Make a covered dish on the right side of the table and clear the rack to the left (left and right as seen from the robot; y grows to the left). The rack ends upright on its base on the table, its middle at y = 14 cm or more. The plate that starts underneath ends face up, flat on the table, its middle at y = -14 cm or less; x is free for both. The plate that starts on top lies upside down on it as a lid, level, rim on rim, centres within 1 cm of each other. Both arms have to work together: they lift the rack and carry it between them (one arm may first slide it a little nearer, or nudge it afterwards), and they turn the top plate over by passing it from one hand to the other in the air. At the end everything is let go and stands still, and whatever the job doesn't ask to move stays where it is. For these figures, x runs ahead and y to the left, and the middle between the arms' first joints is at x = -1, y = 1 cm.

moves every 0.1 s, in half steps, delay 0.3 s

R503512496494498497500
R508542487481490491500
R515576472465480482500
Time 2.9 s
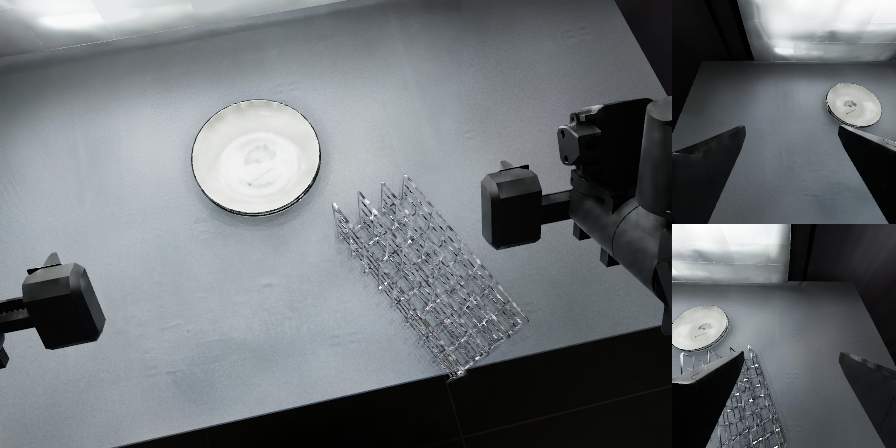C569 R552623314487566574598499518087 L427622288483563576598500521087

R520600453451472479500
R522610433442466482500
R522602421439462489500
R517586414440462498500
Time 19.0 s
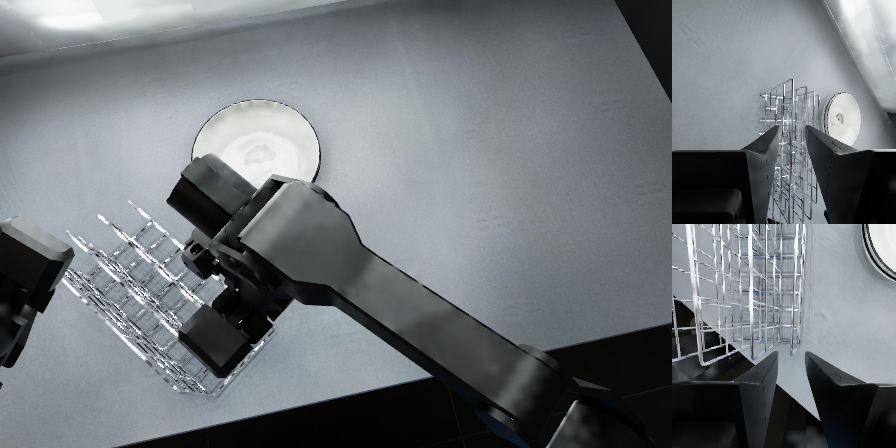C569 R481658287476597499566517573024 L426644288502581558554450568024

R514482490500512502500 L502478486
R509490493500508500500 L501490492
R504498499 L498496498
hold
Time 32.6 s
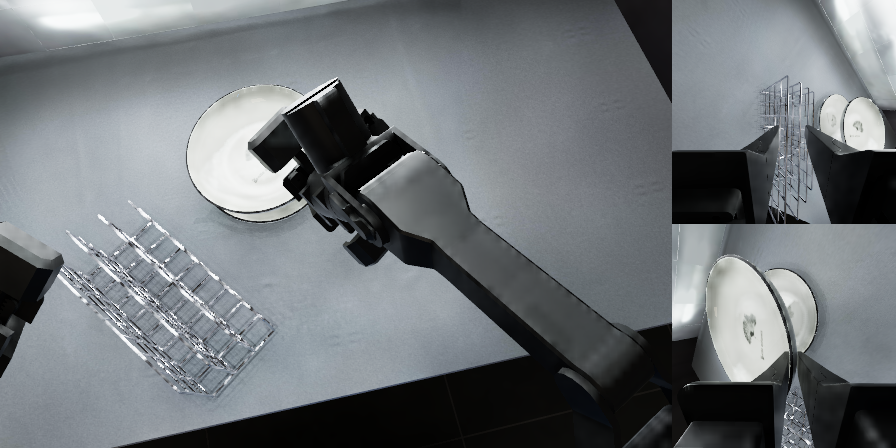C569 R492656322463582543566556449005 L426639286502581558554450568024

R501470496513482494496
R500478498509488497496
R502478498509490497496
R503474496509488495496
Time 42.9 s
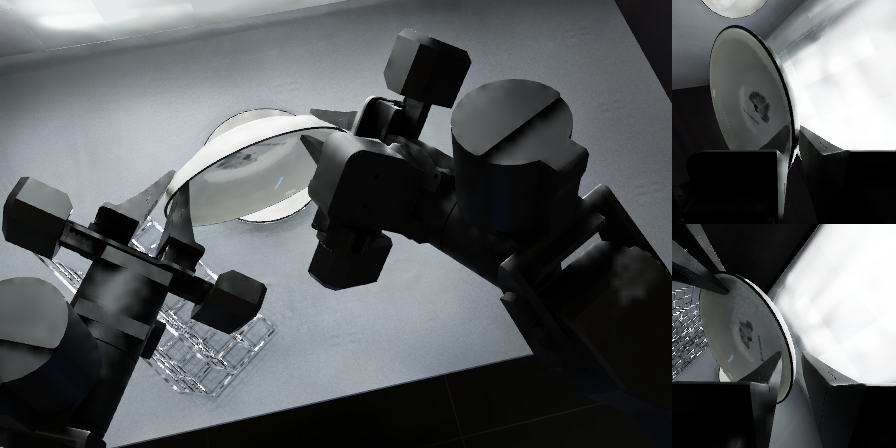C569 R497600311433534566536437569019 L469608303522524595414458531005

hold
R509498493
R517494485
R517490485 L502496498
R517492485
R519492483498500502500
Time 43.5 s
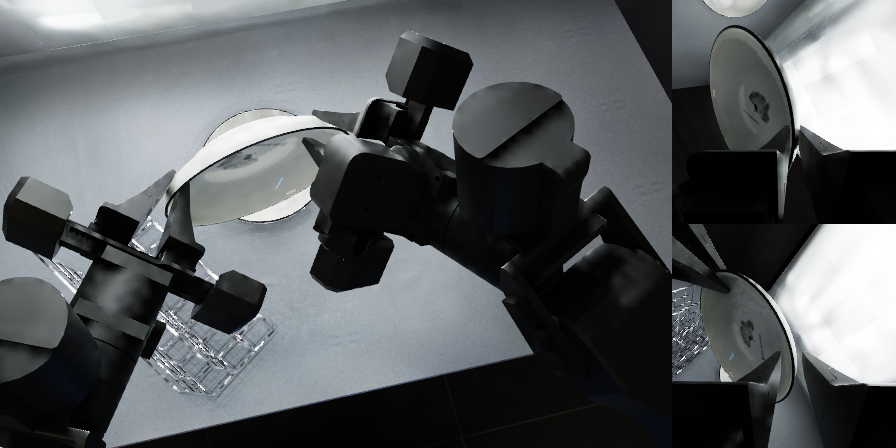C569 R498600310433534566536438569020 L469608303523524595414458531005

R520492479
R520492481496502501500
R519496483488506508500 L496496501503500509496
R521500485480510513500 L491494503504500515496
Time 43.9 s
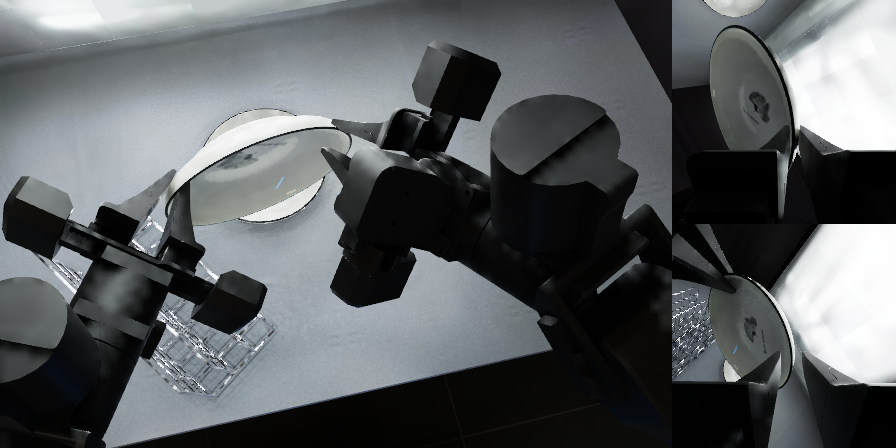C569 R502598307433534565537439570020 L469608303523523595414458531005

R516502491473516518500 L487488506508500526496
R513504496468518519500 L482484509511500532496
R511504498468518521500 L480484509510500538496
R510506500468518521500 L478482508511500541496
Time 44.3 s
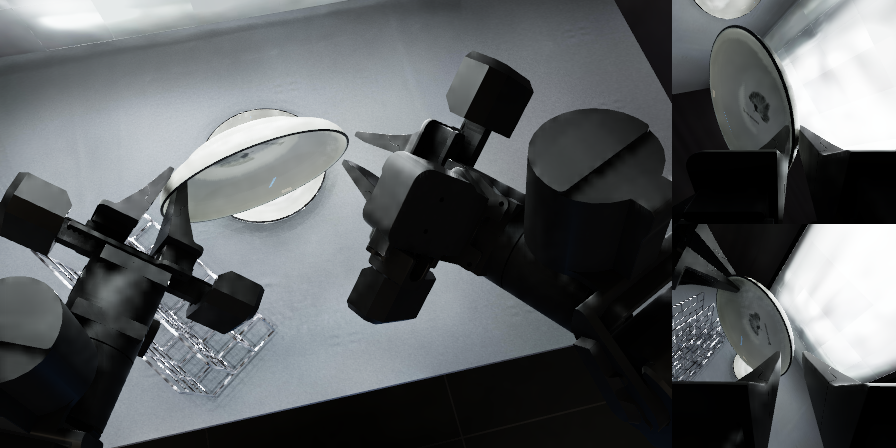C569 R506598304434538565545451574020 L468606303521523595419450530005

R508508499468520519500 L478482508509500540496
R510508500468520519500 L480482509509502540496
R511506498470520519500 L478482508510500538496
R508506499473518518500 L480486509508500536496
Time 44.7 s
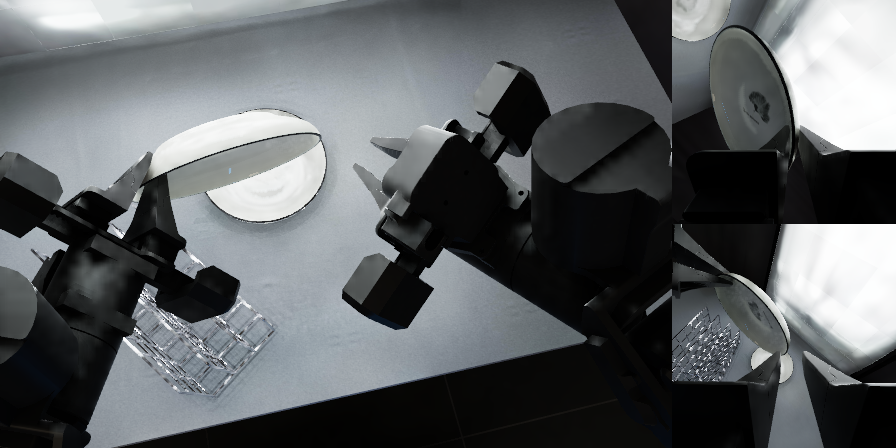C569 R508599303437542565559472576020 L464603305517521596433430527005

R506502499481514513500 L487488506506500523496
R506504499484512511500 L489488506504500521496
R506504499484514511500 L489490506504500523496
R506504499481514513500 L485490505505500527496
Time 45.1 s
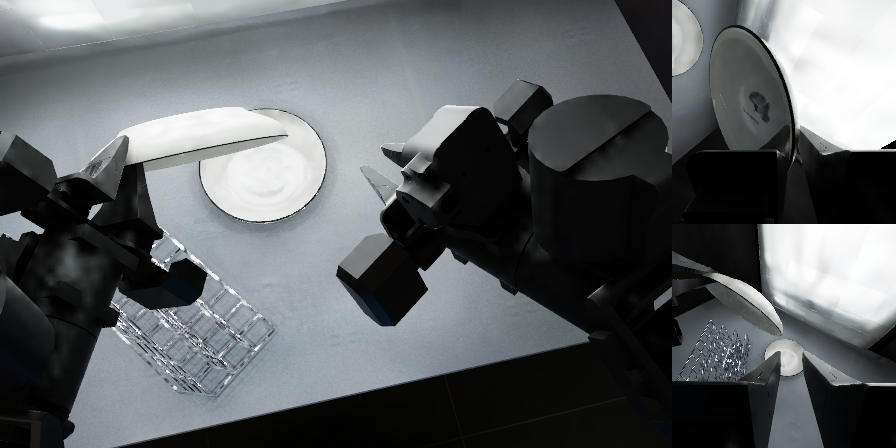C569 R510600303440548564572496569020 L460600307513518597455413522005

R504502499488508508500 L491494503503500517496
R504504499489508506500 L491494503502500514496
R502502498489510506500 L493492505504500515496
R504502499486510508500 L491490505503500519496
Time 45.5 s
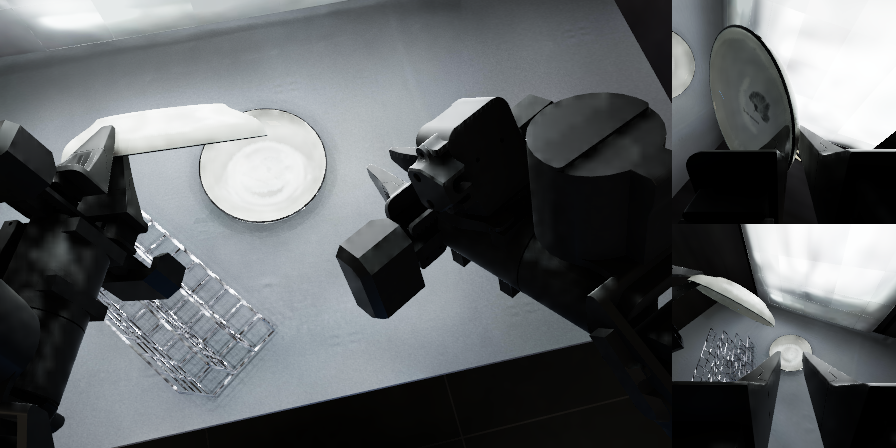C569 R511601302443551564578509562020 L457598308510517598468407520005

R506504501488510508500 L491496505501500516496
R502504500491506507500 L493494503502500513496
R500502498491506507500 L493496503502498511496
R504502501491508507500 L493494503502498513496
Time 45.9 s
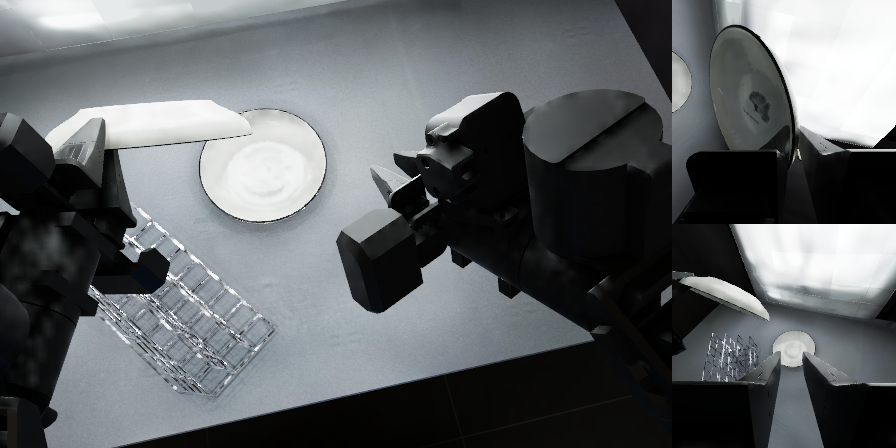C569 R512602302444553564581517557020 L456596308509517598478404518005

R504502501491510507500 L493494503502500513496
R502500498491508507500 L493494503502500513496
R504500499491508507500 L493496503502500513496
R502502498491508507500 L493496505502500513496
